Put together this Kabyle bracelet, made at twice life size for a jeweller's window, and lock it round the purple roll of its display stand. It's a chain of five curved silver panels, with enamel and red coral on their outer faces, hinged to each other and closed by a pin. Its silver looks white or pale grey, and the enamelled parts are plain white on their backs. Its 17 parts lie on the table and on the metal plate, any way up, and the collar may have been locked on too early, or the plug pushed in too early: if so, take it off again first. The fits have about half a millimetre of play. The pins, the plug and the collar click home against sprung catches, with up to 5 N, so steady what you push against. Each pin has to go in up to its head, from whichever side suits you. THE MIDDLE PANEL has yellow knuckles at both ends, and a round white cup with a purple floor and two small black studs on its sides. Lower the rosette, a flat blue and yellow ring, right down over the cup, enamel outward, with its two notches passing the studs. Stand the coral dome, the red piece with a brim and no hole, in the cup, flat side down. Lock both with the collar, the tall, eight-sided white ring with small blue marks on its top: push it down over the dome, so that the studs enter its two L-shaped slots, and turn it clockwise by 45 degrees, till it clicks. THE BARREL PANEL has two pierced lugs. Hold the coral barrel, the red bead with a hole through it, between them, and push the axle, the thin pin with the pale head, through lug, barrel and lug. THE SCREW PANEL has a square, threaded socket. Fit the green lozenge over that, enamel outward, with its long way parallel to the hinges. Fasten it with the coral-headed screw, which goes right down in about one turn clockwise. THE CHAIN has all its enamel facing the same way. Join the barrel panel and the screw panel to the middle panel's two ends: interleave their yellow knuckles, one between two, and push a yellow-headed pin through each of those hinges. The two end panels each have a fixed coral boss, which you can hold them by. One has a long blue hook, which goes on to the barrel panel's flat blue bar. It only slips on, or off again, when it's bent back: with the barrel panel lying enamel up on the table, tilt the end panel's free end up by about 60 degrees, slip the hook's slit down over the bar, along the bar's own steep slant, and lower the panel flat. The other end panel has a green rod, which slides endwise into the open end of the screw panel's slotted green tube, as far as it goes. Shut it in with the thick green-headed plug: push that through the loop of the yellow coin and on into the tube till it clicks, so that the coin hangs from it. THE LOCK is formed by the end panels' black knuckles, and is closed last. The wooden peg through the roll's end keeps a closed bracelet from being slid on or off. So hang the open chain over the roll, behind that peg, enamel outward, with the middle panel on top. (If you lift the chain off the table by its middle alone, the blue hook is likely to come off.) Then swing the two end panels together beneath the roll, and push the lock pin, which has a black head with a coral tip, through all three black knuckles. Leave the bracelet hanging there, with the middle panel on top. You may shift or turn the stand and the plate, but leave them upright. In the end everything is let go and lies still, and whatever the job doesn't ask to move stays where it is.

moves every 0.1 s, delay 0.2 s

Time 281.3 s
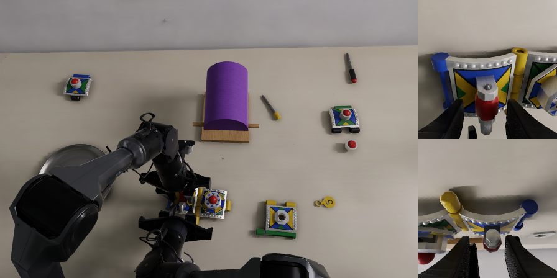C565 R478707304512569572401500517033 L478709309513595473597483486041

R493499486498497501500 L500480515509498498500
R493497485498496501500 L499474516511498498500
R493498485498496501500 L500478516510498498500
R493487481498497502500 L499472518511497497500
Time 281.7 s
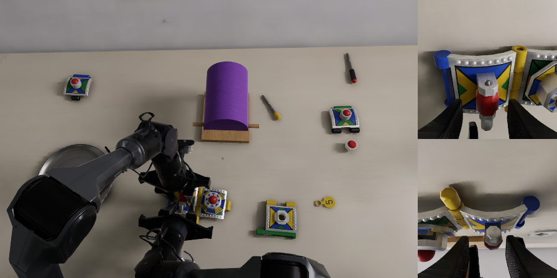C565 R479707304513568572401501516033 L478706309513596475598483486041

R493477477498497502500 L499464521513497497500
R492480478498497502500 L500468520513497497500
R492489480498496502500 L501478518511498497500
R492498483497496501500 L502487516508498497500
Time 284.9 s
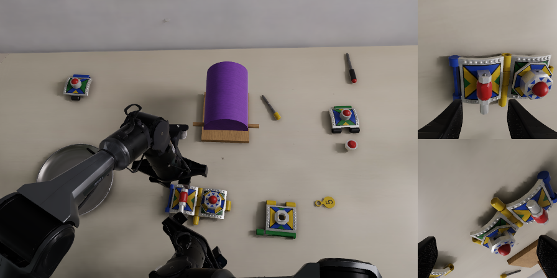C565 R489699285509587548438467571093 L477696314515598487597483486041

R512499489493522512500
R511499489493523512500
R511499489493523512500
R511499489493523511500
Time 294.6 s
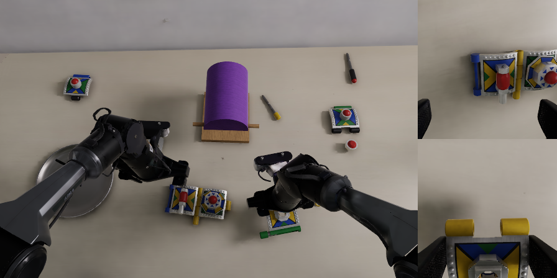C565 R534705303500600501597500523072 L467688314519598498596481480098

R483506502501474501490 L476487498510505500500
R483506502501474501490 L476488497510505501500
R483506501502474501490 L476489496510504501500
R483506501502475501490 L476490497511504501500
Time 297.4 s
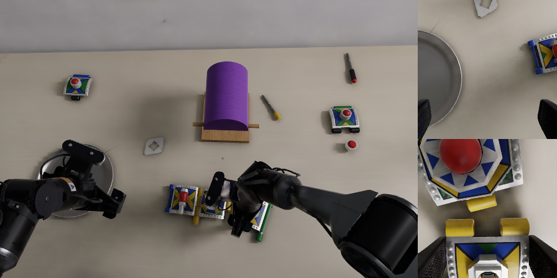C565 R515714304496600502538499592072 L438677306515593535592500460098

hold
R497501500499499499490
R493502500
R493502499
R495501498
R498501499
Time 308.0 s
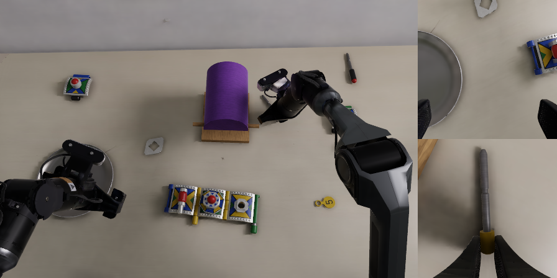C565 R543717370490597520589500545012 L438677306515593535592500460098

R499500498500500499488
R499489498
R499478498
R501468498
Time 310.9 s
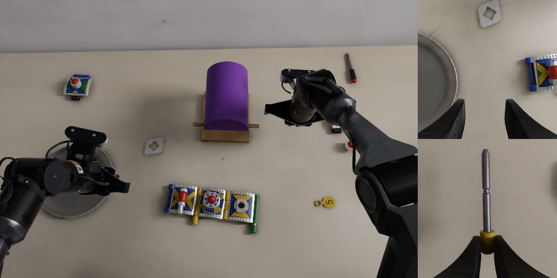C565 R549700355504598519598499482012 L442677315518594531596490475020

R510499479502524500490 L536505517489484485500
R510500478502524500490 L538507510488485485500
R510500478503525500490 L540508504486486485500
R511501477503525501490 L540508501485486485500
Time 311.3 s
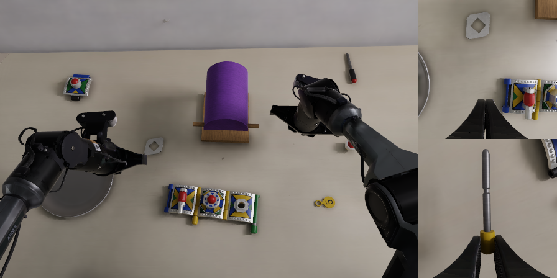C565 R552698349509598519590500456012 L452680321526594523597475495000

R511501477504525501490 L541508498484486486500
R511502477504524501490 L541508496483486487500
R509502475504524501490 L540508494483487488500
R507503473505524501490 L539508493482487489500
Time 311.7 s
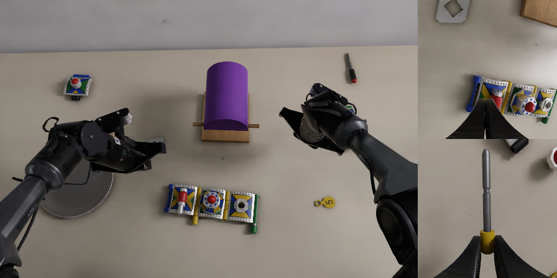C565 R556696341514597520574503432012 L464684321536592513591462516000

R494504470504519501490 L536507493482488491500
R482506467504514501490 L533507493483488492500
R478506472503508501490 L526504493486491494500
R472507477501499500490 L523504493487492495500
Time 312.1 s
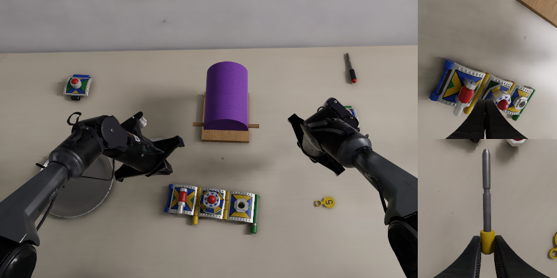C565 R555696332518596521556507418012 L475687320543590502584459536000

R468508480500492499490 L522504494487493496500
R462509480498486499490 L523504493487493496500
R473509485498489499490 L518502494490495497500
R474509483498489499490 L517502494490495497500
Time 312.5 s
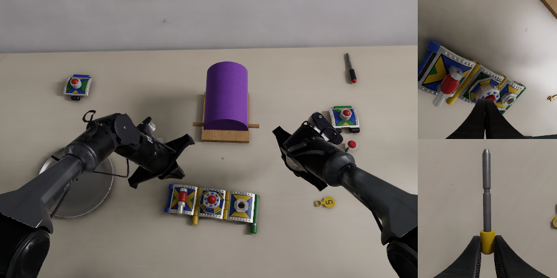C565 R544696326517596524560509421012 L481690318546588495578462550000

R470511479498487498490 L518503493488494497500
R465512475497485498490 L521504492486493497500
R475512480497488498490 L517502493489495497500
R477513478497488497490 L517502493489495497500
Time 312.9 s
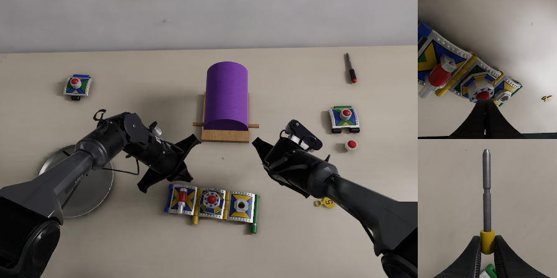C565 R533697321513596526571509430012 L485693317548587488573467559000

R474513475497487497490 L517503493488495498500
R469514470497485497490 L519504491486494498500
R479512476497489497490 L516502492489496498500
R481512475497488497490 L516502492489496499500
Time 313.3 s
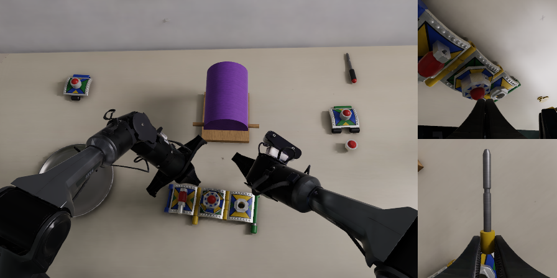C565 R524698315511596527580508440012 L489695315550584482569474568000

R479512471498487497490 L518503492488495500500
R474513466498485496490 L520505490486494500500
R482513473498488496490 L516503492489496500500
R485513472498488496490 L518504496490497500500
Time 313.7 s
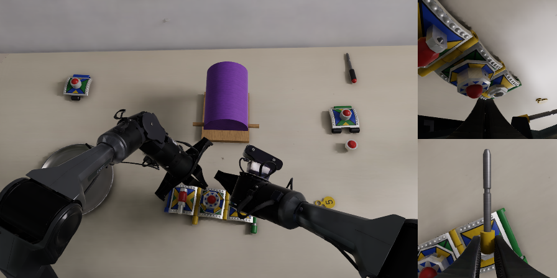C565 R515699307508596528588507452012 L493698314551583475564483575000

R484512470498487497490 L522506500490497502500
R482513466498486496490 L525508502489497503500
R487513472498489496490 L520506500491497502500
R491512475498490496490 L516505502494499502500
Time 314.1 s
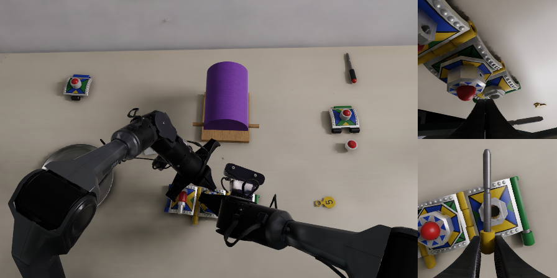C565 R508700298505596528593505465012 L499701314550581470561492579000

R493511478499491497490 L513504504497501502500
R494510479499492497490 L513503505
R496511481499493497490 L510503503499502502500
R499511484499494497490 L508502502499502502500
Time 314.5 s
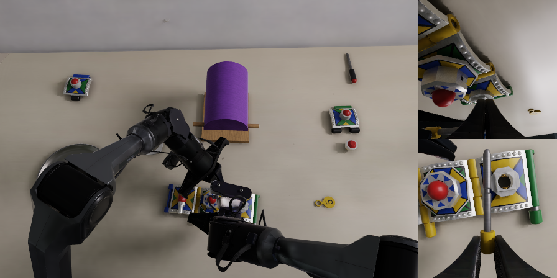C565 R503701291503596528597504474012 L503703316549581468559496581000

R500511487499495497490 L506501501499502502500
R501510489499496496490 L506501500499502502500
R501510490499496496490 L505501500
R501510490499496497490 L505501499499502501500
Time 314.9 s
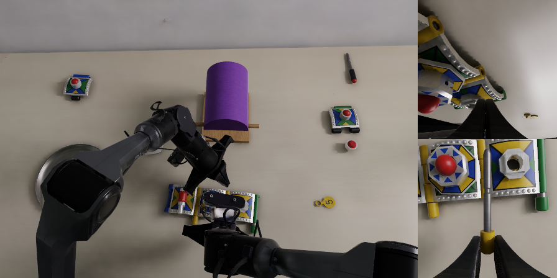C565 R501702287502596528598504480012 L505705318547582468559497580000

R500509490499496497490 L505500500
R501509492499497497490 L505499499
R502508495499498497490 L504499498
R503508497 L502498496
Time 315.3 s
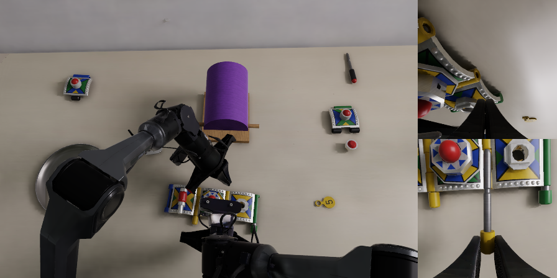C565 R500702284502596528598503483012 L506706319547582468559497580000

R503508498 L502498496
R503507498 L502498496
R503507498 L502498496
R502506498 L501498497
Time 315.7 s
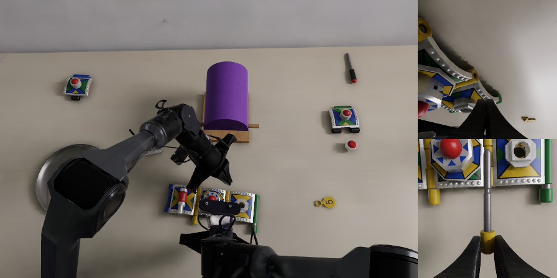C565 R500703284503596528599502483012 L506706319547582468560497580000

R502504498 L501499498
R502503498
R502502499
R502501499
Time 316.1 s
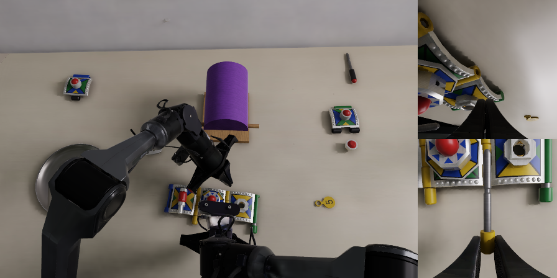C565 R501704284504596527599501483012 L507705318546582467561498579000

hold
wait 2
R499507491 L500507503
R497514482 L499515505
R496518476 L499520506
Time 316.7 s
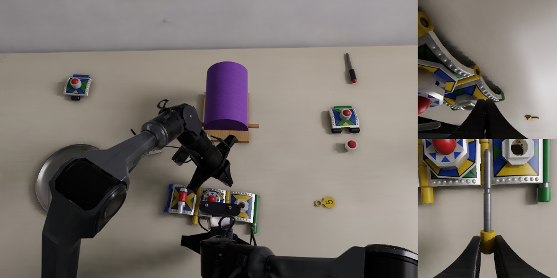C565 R501704283504596527599500484012 L507706318546582467561498579000

R496517477 L499520507
R497513483 L501515508
R498513491 L502510507502499499500
R499513497501500500490 L502507505
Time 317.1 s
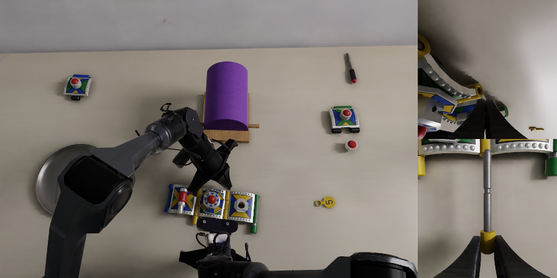C565 R500710275504596526599500485012 L506712318544583464562501578000

R499512500 L502506505
R499511501 L501505504
R500508501 L501505504
R500506504 L501504502
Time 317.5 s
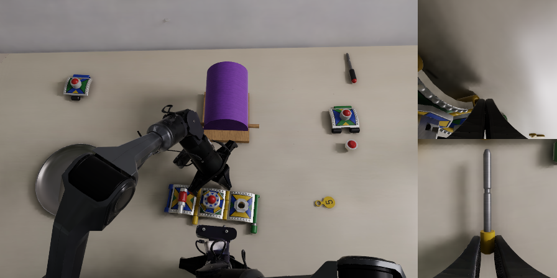C565 R500714273504596526599500485012 L506715319544583465562500578000

R500504507 L500504499
R500504509 L500504497
R501503509 L499504496
R502502508 L499502498
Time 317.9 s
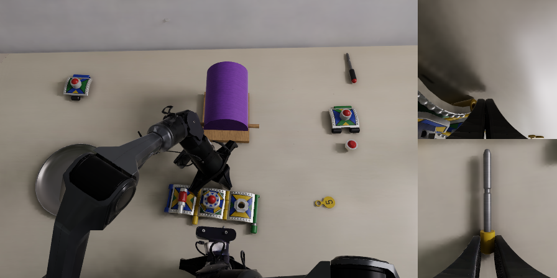C565 R499716274504596526599500486012 L506716319544583466562499579000

R502501507
R501500505
R501500505
R501500505
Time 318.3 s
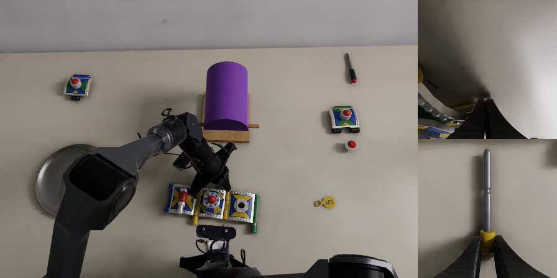C565 R500716274503596526599500486012 L506716318544583465562500579000

R501500505 L501498501
R501500504
R501500503
hold
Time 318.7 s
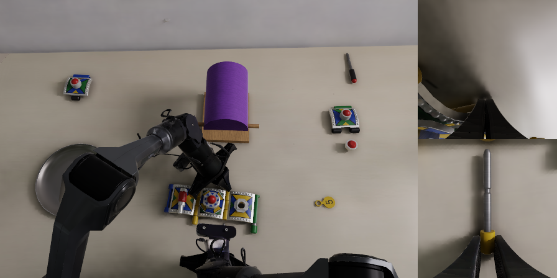C565 R500716275504596527599500485012 L506716318545583466561499579000

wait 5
R501499502499499499490
R501498504499498498490
R501499505499498498490
R500500504
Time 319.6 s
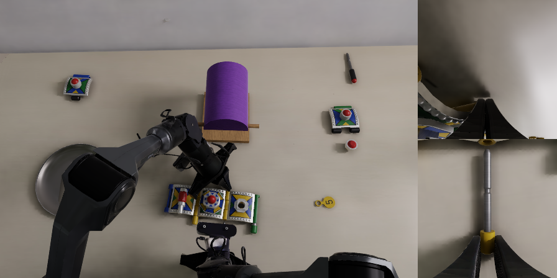C565 R500716276504596527599500486012 L506716318545583466561499579000

R500500503
R499501502
R499500503
R499500504
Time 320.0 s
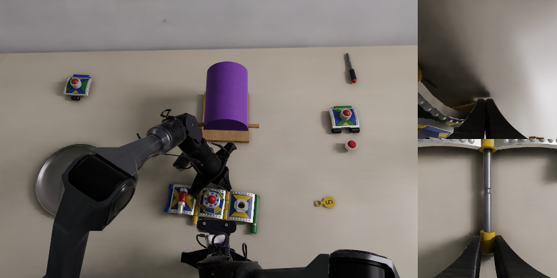C565 R500716278504596527599499487012 L506716318545583466561499579000

R499500505
R499499504
R499499503
R499500502
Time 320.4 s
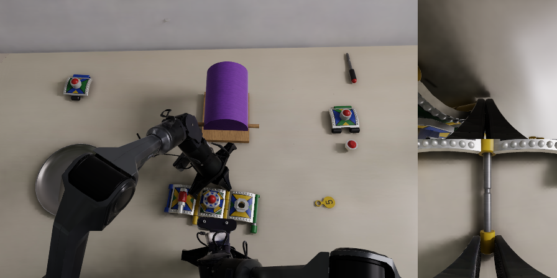C565 R501716279505596527599499487012 L506716318545583466561499579000

hold
R499500501
R499500501
R499500501
hold
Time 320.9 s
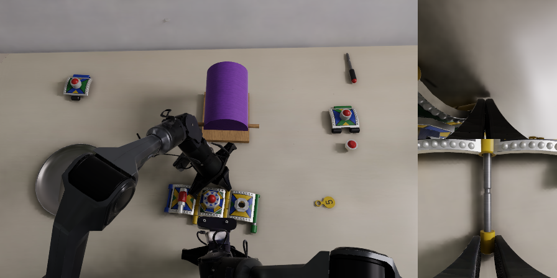C565 R501716279505596527599499487012 L506716318545583466561499579000

hold
hold
hold
hold
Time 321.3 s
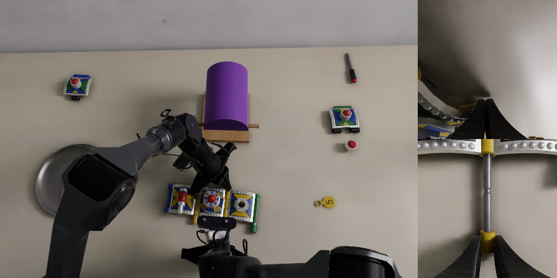C565 R501716279505596526599498487012 L506716318545583467561499579000

hold
R500499503499502499490
R500499505498503499490
R500499508498503499490
R500499509
R500499506
R500499504
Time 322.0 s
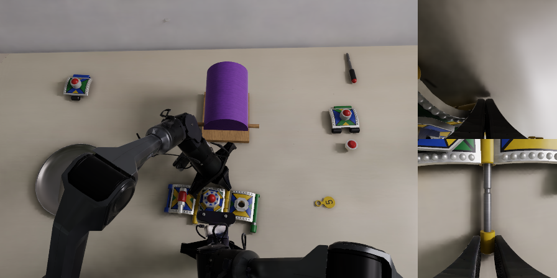C565 R500716282507597525599497484012 L506716318545583467561499580000

R499500503501500507490
R499500503502500514490
R500499502501500506490
R500499502499500494490
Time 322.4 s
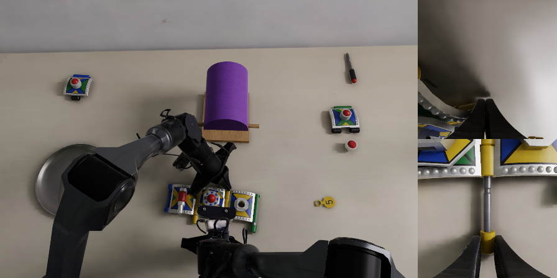C565 R501716284503597525599501485012 L506716318545583467561499580000

R500499502498499485490
R501499501497500481490
R501499500499500494490
R501499499500499507490
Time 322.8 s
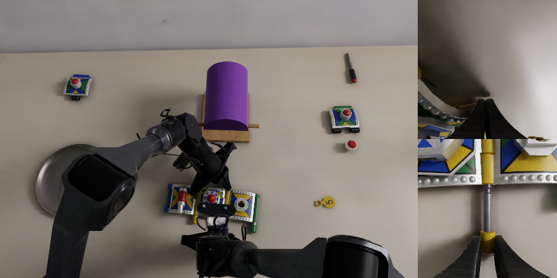C565 R501716286513596524598491484012 L506716318545583467561499580000

R502499499502500517490
R501500500503501521490
R501500500501501508490
R502499500499501494490
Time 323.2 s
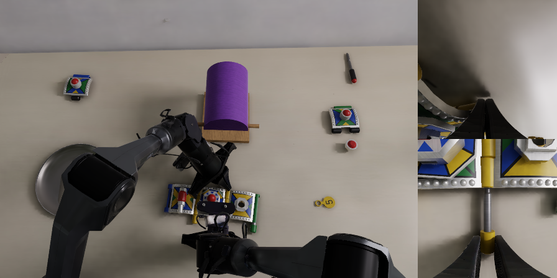C565 R501716286503597525599501485012 L506716318545583467561499580000

R501499500499500491490
R501499498499500495490
R501499497
R501499497
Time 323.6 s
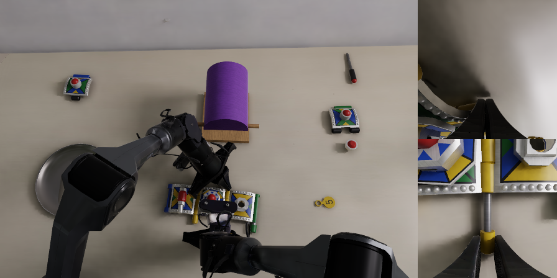C565 R501716287506597525599497485012 L506716318545583467561499580000

R501499497
R500499496
R501499497
R501499497
R500499497
R500499497
R501499498
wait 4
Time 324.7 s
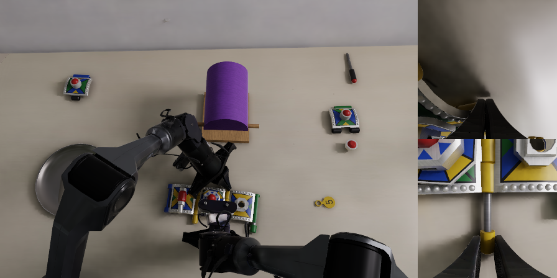C565 R501716287506597525599497485012 L506716318545583467561499579000

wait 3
R501500506 L500501496498503501500
R502500512501500500490 L501502492497505501500
R502500516 L501503489496505501500
R502499518502500500490 L499506488496505501500
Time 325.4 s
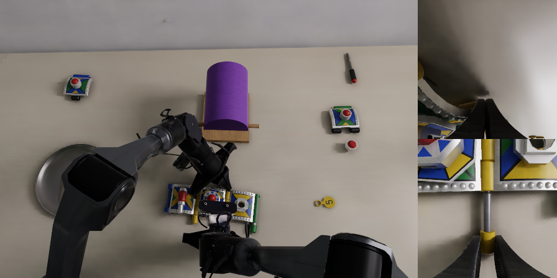C565 R501716287506597524599497485012 L507715318545582465562499579000

R501499520 L497507486495504502500
R501498521 L497508484495504502500
R500498523503499501490 L496508483494505503500
R499498523503499501490 L496509482494505503500
